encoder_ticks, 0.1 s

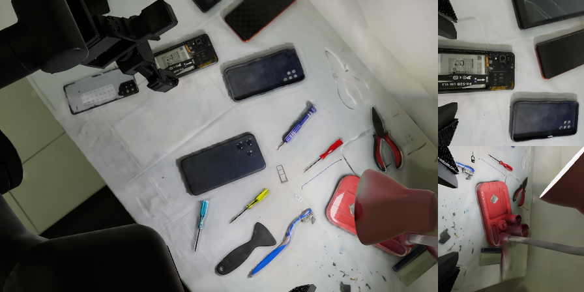R joints 57 -9 -3 -145 -6 26 4, 279 -219 127, 83 14 -54, 16 -99 -1, 82. L joints 25 40 14 -126 39 67 -4, 330 359 44, 46 -12 -88, -26 -97 -1, 82. Camera 203 24 1022, 9 12 -99, 79 -62 0
2692,1942,2015,402,1977,2338,2089,82,2328,2509,2206,619,2490,2813,2006,82

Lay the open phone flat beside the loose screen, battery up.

2692,1942,2015,402,1977,2338,2089,82,2306,2507,2174,649,2477,2793,2007,82
